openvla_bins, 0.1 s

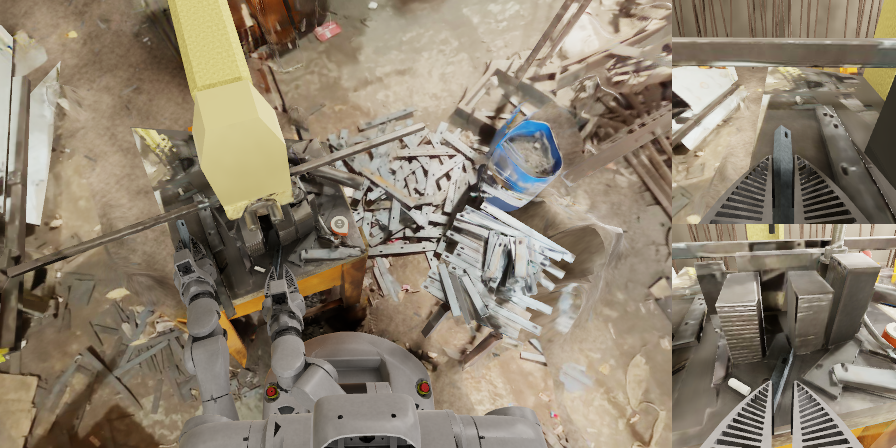R -149 126 1272, -16 -53 83, 98 -18 8, 20. L -408 51 1313, -37 -55 75, 91 -39 16, 20. Camera 1241, 0 -39 -92

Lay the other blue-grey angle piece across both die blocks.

128 128 128 128 128 128 21 128 127 127 128 127 129 24
